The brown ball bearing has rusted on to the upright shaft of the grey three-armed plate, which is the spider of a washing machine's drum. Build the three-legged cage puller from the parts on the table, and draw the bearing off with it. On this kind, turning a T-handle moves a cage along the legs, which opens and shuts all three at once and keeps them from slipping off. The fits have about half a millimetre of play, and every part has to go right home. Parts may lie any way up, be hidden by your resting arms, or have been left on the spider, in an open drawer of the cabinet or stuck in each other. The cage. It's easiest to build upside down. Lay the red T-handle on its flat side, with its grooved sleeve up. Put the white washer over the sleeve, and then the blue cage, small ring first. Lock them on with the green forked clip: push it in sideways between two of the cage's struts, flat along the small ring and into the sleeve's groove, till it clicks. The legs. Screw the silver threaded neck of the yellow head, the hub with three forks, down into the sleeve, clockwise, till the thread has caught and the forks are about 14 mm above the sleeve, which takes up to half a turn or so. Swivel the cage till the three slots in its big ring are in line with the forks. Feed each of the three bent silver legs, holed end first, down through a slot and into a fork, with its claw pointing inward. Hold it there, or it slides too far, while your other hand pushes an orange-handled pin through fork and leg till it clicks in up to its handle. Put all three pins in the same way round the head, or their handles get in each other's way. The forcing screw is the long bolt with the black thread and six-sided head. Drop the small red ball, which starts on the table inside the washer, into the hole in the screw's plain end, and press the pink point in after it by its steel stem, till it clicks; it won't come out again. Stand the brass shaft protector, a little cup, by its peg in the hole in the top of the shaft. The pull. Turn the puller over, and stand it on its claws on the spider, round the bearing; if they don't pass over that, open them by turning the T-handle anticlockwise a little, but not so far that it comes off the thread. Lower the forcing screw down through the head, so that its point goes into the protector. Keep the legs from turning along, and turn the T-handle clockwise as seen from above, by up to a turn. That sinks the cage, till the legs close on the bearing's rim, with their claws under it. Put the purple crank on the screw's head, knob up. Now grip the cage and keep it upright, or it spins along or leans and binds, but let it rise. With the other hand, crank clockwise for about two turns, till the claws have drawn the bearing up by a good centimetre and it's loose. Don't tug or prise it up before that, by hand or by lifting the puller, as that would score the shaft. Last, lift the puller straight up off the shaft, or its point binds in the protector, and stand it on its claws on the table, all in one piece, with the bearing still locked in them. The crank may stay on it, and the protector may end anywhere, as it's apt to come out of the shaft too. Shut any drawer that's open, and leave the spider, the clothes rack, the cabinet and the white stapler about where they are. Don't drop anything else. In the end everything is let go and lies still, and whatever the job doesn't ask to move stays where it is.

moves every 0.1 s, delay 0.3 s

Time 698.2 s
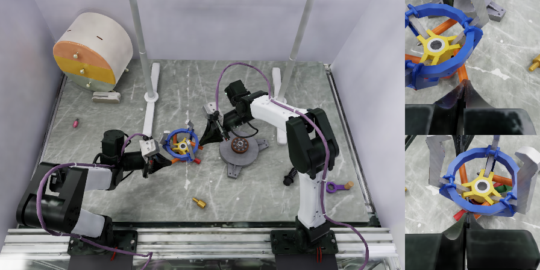C559 R507715370413535465463500593000 L484721356594524526527497404000

R521496514 L474496478
R519508508498503496500 L470502483493502507534
R515511507499503496500 L469508489489504514534
R520511509496507495530 L468511497486505519527
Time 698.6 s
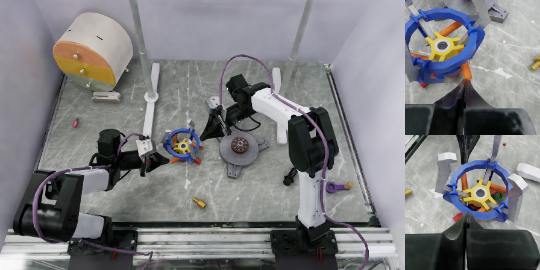C559 R508708371413532463460498591000 L481718356593522529529502404000

R526510510493512494530 L466515496484504522500
R531511508490515493525 L463523491481502524500
R532507506489517493500 L462524488481502525500
R529499508492517494500 L461520491482501526500
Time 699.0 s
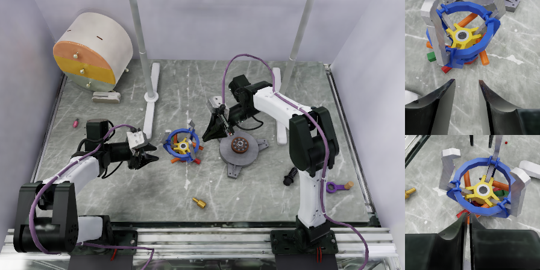C559 R511709370413532463462503592028 L470714363589535529529507404033

R528495509493518495500 L460517493483501526500
R528497510493518494500 L459515494483501526500
R529500510491519494500 L458514495483501526500
R529501511491519493500 L457514495483500526500
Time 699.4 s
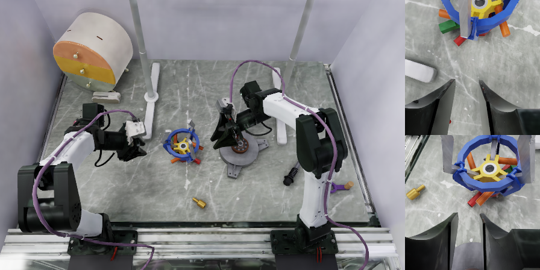C559 R518712369410532469474517595029 L462716367579556526528506404033

R530503510491519493500 L457513494483500526500
R530503510491519492500 L465521489484500520500
R530504510491519492500 L473530486486500515500
R531505510491519491500 L483528481488500508500
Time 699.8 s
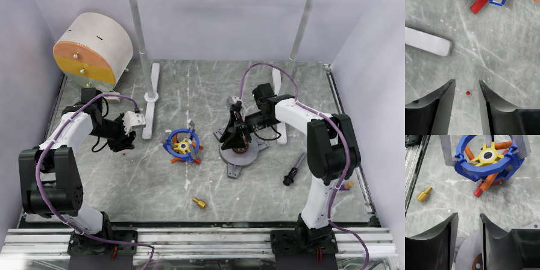C559 R525711368408532479488530595029 L451717373562575522527506404033

R531507510491519490500 L489520481490500505500
R532507510491519490500 L493513481492500502500
R532508509491519490500 L495510482493500501500
R533508509491519490500 L496510482493500500500
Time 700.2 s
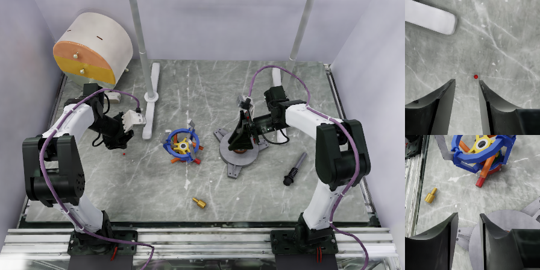C559 R531711367406532488503542591029 L444722374551585517527503404033

R533509508491519489500 L496510483493500500500
R533509508490520489500 L497508484494500500500
R533510507490520489500 L498505488495501500500
R532509507491519489500 L500503490496501499500
